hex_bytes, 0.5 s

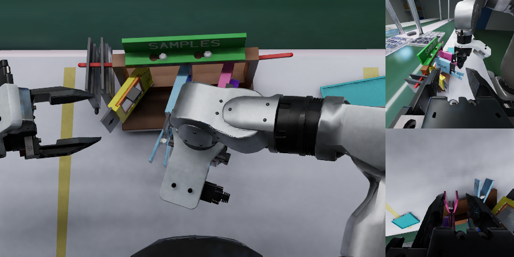R 3 770 137, -2 100 -9, -95 0 31, 39. L -131 666 162, 95 26 18, 19 -1 -98, 49. Camera 847, -1 98 22, 100 1 0

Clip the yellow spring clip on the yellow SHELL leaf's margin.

80780F6D37CA8168098355DF7546DA99991578D6BD
